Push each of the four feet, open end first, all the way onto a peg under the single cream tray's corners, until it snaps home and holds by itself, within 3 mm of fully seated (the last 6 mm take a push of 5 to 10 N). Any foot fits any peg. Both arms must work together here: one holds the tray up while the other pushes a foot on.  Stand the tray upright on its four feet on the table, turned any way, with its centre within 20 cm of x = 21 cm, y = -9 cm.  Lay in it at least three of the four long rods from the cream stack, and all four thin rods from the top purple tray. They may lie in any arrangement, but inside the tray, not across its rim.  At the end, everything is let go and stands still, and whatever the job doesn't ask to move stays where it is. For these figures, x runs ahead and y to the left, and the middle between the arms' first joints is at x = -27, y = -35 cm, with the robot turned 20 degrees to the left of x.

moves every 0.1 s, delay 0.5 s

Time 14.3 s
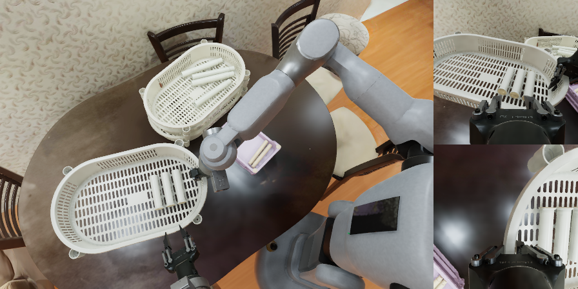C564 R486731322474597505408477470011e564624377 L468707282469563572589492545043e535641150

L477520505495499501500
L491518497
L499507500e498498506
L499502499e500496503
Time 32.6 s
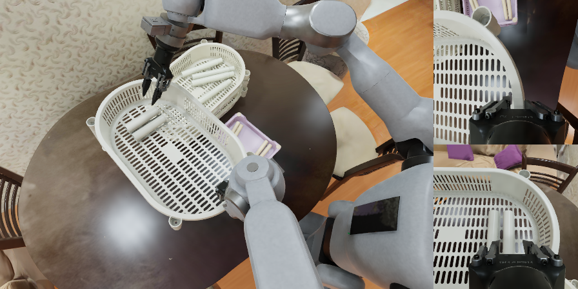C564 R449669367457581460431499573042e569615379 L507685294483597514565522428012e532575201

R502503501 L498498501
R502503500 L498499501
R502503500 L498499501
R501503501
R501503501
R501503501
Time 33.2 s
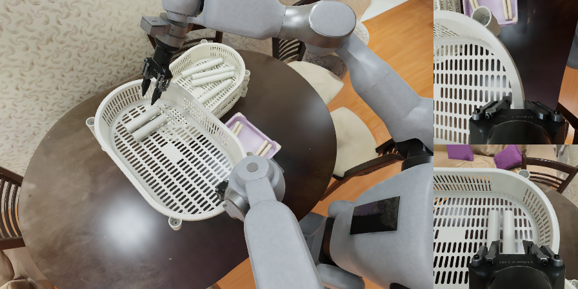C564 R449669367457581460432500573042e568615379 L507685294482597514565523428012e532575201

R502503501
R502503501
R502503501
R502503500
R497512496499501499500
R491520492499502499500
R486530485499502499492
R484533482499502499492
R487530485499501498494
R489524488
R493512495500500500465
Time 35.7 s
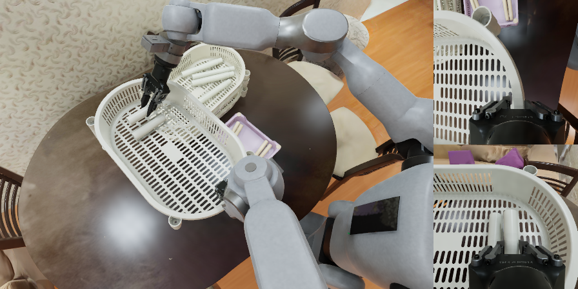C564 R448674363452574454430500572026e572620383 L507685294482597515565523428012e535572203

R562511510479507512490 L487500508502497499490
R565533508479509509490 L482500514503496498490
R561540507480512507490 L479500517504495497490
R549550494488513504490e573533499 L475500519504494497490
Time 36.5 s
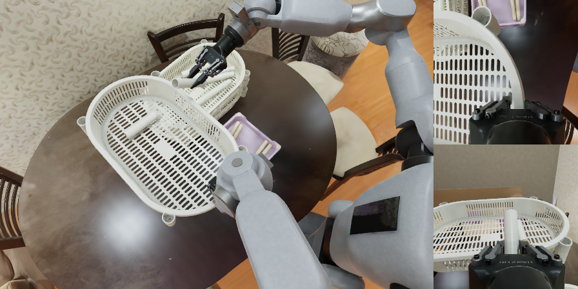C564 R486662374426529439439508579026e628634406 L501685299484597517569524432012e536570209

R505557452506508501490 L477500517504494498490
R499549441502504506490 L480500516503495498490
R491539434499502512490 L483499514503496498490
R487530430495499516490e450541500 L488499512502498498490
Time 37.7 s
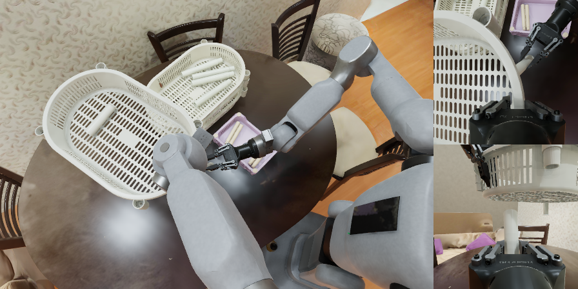C564 R486710322406494467467496594026e615669400 L479685316490596527583523449012e524580220

R463473469502515496490
R471475478502512496490e470515465
R479479484501508497490e479511472
R489493496500505497490
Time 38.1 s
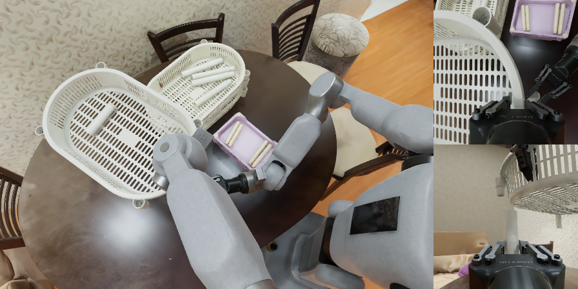C564 R474709301403483480481496598026e598689385 L479685316490596527583523449012e524580220

R496498497
hold
hold
hold
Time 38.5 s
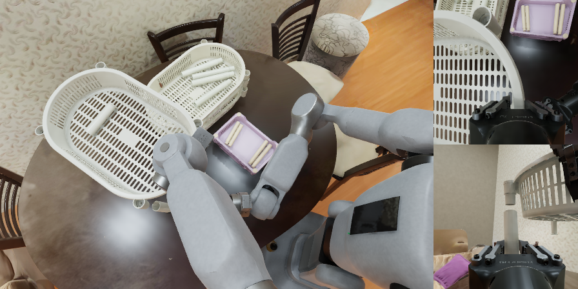C564 R462700292401490498499493600026e585696372 L479685316490596527583523449012e524580219

R498494502500501498490
R497487502500501496490
R497483500
R497488499500500499490
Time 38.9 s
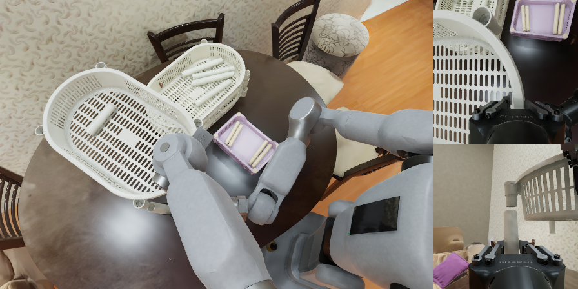C564 R461699291400491499500493600026e583696370 L480685316490596527583523449012e524580219

R495497499
R494497498499500502490
R492500500499500505490
R491503500500499506490
R491505501501499510490
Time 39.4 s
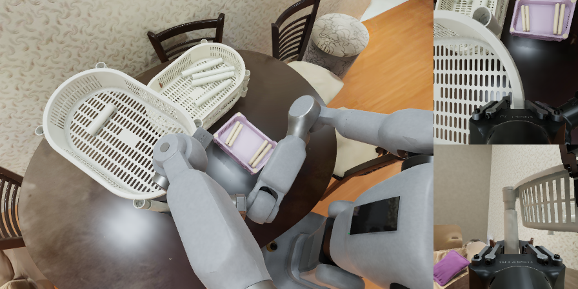C564 R459696292400496500501493600026e581695370 L480685316490596527583523449012e524580219

R491505501501499514490
R491505501500499517490
R491505501500499517490
R493504502501499515490
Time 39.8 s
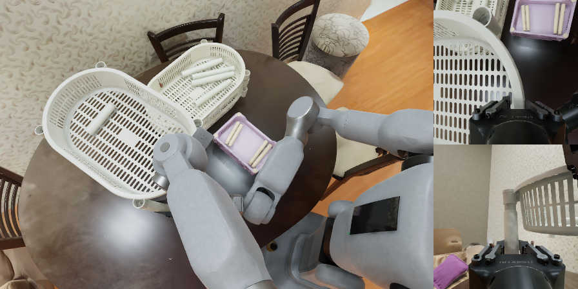C564 R456694291401489499500494600026e580695368 L479685316489596527583524449012e524580219

R494502501501500513490e498512480
R496497501501500507490e501509487
R498492500
R500487500
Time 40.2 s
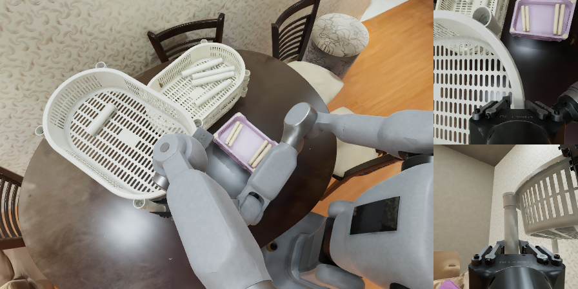C564 R453693291406465497499494600026e579698363 L480685316490596527583523449012e524580219

R500486499
R500487499
R500491499
R500496500
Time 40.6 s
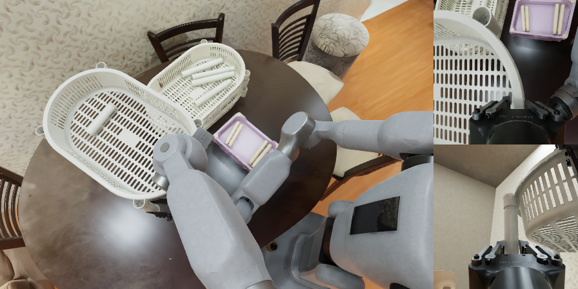C564 R452692291411455497500493600026e578701358 L479685316490596527583523449012e524580219

R501501500
Re504506496
Re504505496
hold
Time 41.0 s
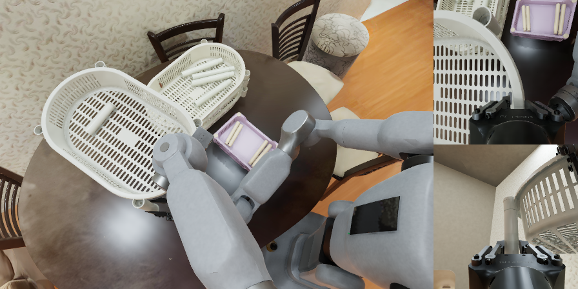C564 R451690291411455497500493600026e578701359 L479685316489596527583524449012e524580219

R500498500
R500498500
R500498500
hold
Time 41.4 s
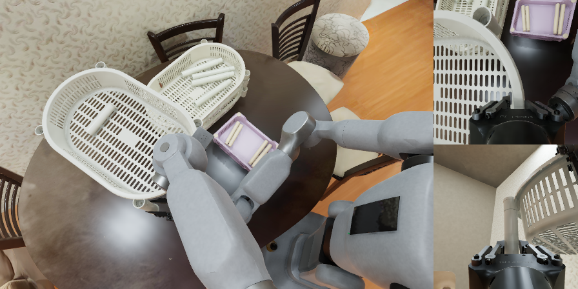C564 R452690291411455496500493600026e579701359 L479685316490596527583523449012e524580219

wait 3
R500499500499500500516
R500499500499500500516
R510504500500500500515
R519513500501500500506 L499498501
R528526508506496494500 L498498501
R534534515511492489500 L498498501
R533536527516489485500e545477561 L500499501
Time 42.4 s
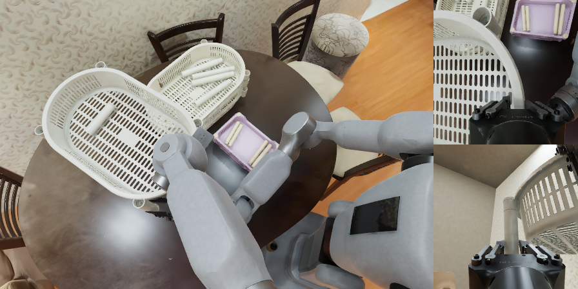C564 R451689292411454497500494600036e580702359 L480686316490596527583523449012e524580219

R529535529519486482500e546465562 L502501500500501501490
R530531538519488480500 L505504500499502502490
R533529540518489480500 L507505500499503502490
R538521544514492476500 L509506500499504502490
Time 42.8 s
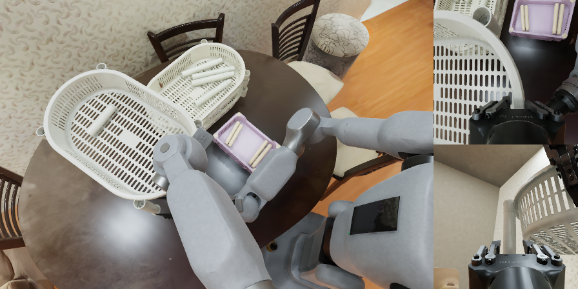C564 R461696295409460489494486599042e588699369 L480686316490596527583523449012e524580219

R540514552511496472500 L510507500498504502490
R542497553505500473500e559450526 L511508500498505502490
R542488556501504473500e558456516 L512508500498505502490
R539480556499505474500 L512508499498504502490
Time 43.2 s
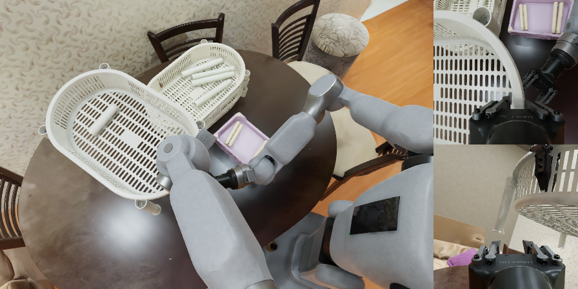C564 R473710308407493464469465588042e607683391 L481687315489596526581524447012e524580220

R534474557498505476500 L513509500498505502490
R522467558496503481500 L514510500498506502490
R513462560495500485500 L515511500498506502490e498502500
R499459563494498493500 L517512499498506503490e498503500
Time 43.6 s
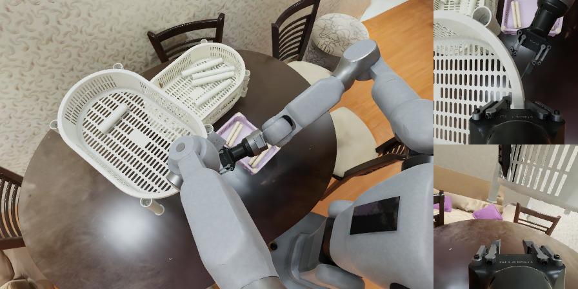C564 R490713330413535464455475585042e627663404 L486691315489596524577524441012e525580221

R488455563493496499500 L518514499498506502490
R486458563493495500500 L517513498498506502490
R484457563493495501500 L516513499498506503490
R468469555499495496500 L516512499497506503490
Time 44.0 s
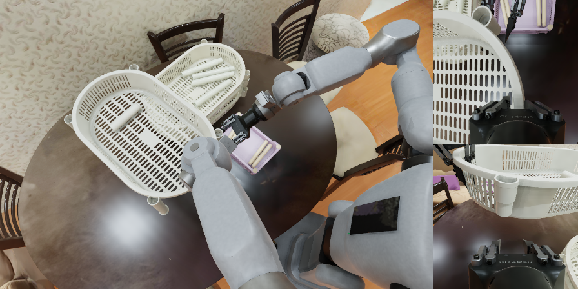C564 R501701351428558462450495586042e640650406 L491695314487597522572524435012e525579222

R452480548505495491500 L516512499497505502490
R439497524510496488500 L513510500498504502490e497503504
R433514513515500485500 L511508500499504502490e496504502
R438523498514500485500 L508505501499503501490
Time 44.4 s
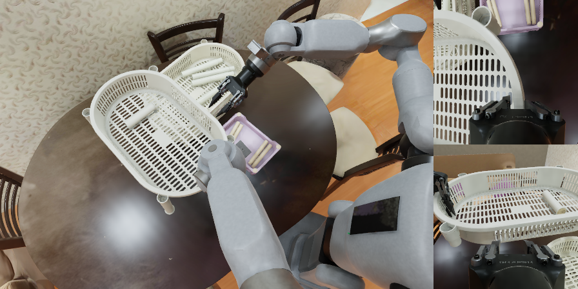C564 R497683374433554449441503581042e632646406 L497701313485597520566525429012e525580223

R443522495512500487500 L504503500
R464524498507501492500 L502502501
R480522497502501497500
R495516503
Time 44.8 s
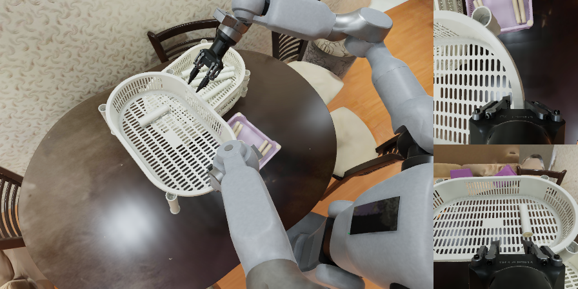C564 R475681386446572455437501577042e604641402 L503705313484597518560524424012e525580226

R500510502
R501504502
R502503502
R502503501
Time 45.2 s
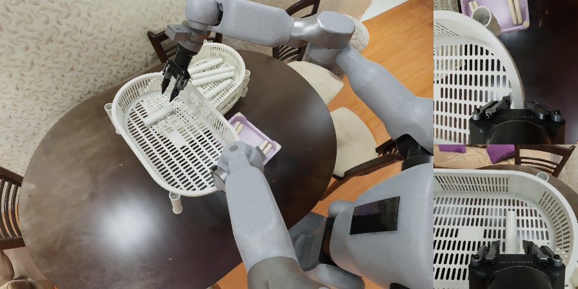C564 R457688383455581463436499577042e579635392 L504706313484597517560523423012e525580226

R502504501
R502504501
R502503501
R502503501
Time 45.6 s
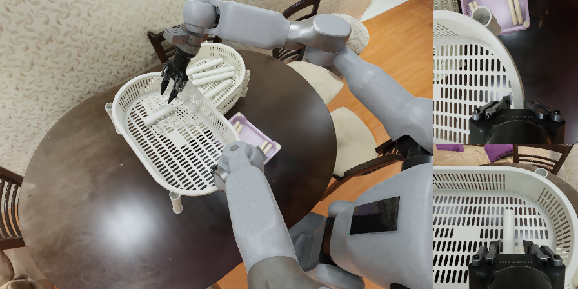C564 R457690383455582463436499577042e578636391 L504706313484597517559524423012e525580226

R502504501
R502504501
R502503501
R501503501
R501502501
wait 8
R496509495500502500500
R492518490499503500500
R489527483499502500500
R485531482499503500500
R486527483
R488522486
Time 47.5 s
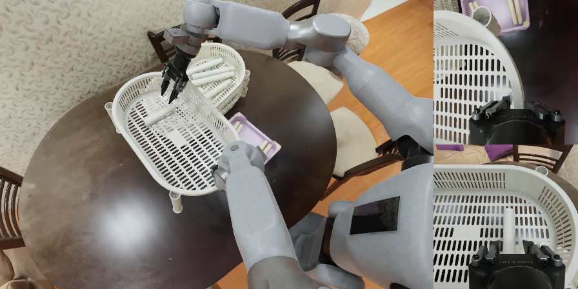C564 R457692383455582464438500578042e577638391 L504706313484597517559524423012e525580226

R492510494500500500460
R497502498500500500460e497494498
R499498501500500501469e500493500
R500499503501500500474
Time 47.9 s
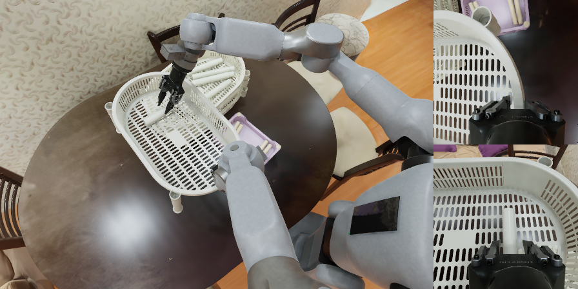C564 R452704377454582465440501580042e575642389 L504706313484597517559524423012e525580226

R500499501501500500474
R499498499501499500474
R499498499
R498498500
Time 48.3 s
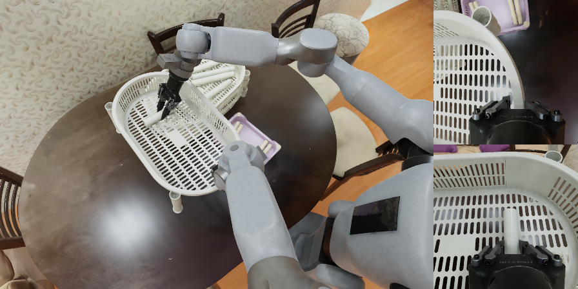C564 R450707375454581464440501580026e573643388 L504706313484597517559524423012e525580226

R499498500
R499498500
R499498500
R499498500
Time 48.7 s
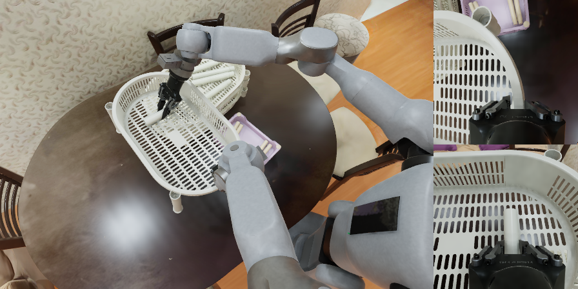C564 R450707375454582464440502580026e573643388 L504706313484597517559524423012e525580226

R499498500
R499498500
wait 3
R506490501501501501490
R512481502503502502490
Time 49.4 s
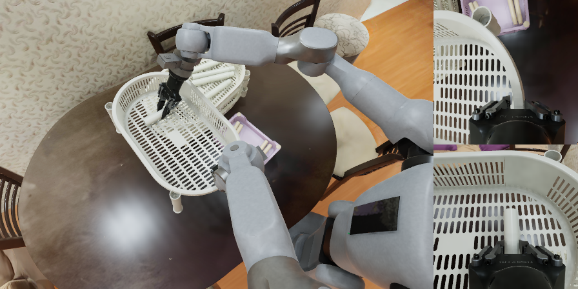C564 R450706375454582465440501580026e573642388 L504706313484597517559524423012e525580226

R521463502505502504490
R529452500506502504490
R538447500504501506490
R546454505505501506490
R558469507499499509490
R567478504494496512490
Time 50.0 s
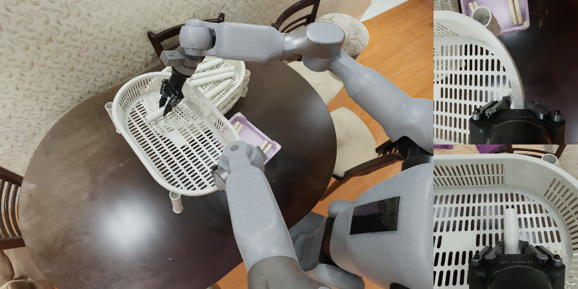C564 R455700377452582470443496582026e582637393 L504706313484597517559524423012e525580226

R573487506490496512490 L502496500500501500490
R572485502488495512490e589522505 L504493501501502499490
R571483501488497511490 L509487503501503498490
R571482503490499509490 L511484503501503498490
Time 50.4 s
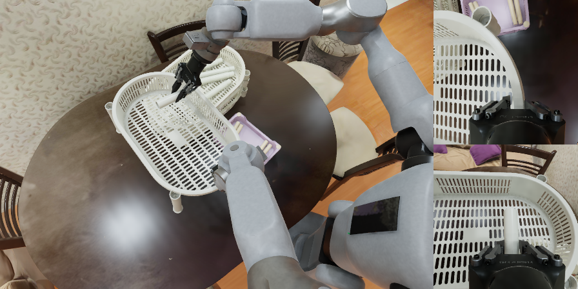C564 R472679378442577473444487582026e606627402 L504706313484597517559524423012e525580226

R571483496489499509490 L513480506502504497490e501497488
R570484493488501511490 L515479506503504497490e500499486
R570494485486503511490 L517477507503504497490
R569501478486504511490 L520476507503505496490
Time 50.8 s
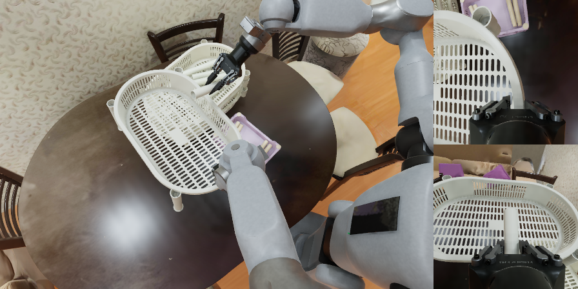C564 R501673381432561459442490581026e641634405 L506704313485597518558523422012e525580225

R564516468485506510490e574510438 L523475508503506495490
R559525463484508510490e567498431 L523475508503506495490
R554537460484508508490 L523478510503506495490e497503490
R548541460484508508490 L521482509503505496490e493506490
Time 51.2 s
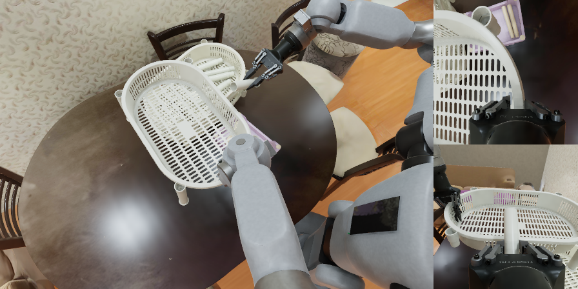C564 R530667378423541451444495583026e673644393 L512695316490597522554524419012e527578221

R527540456488504511490 L516489507503504496490
R507537453491501514490e499503501 L513494505502503497490
R493524462495498511490e488507521 L507499502
R488516473497497506490 L504500500
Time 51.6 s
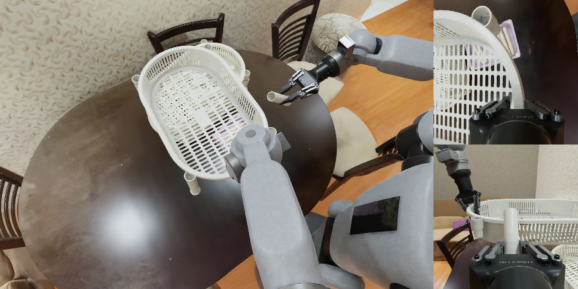C564 R554675365414518453452504588026e698650371 L521685319499597526548523415012e528577217

R490505489499499504490 L502501499
R497502496
hold
hold
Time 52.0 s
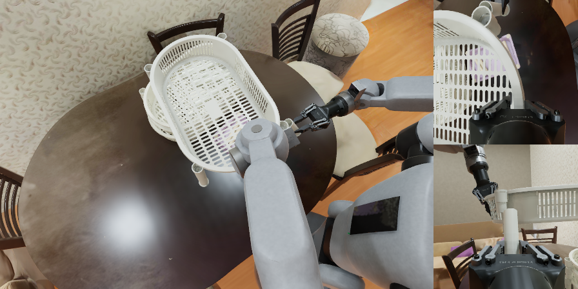C564 R560690348411497454454506588026e704651361 L526682322503596529545524414012e527578215

hold
Re504511491
Re506522481
Re506528477
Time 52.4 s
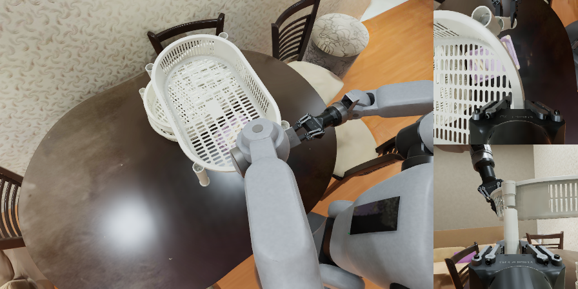C564 R557691345412493453452505588026e702655364 L527683321503596528545524414012e527578215

R500499501e505528476
R500498501e502521483
R499498502
hold
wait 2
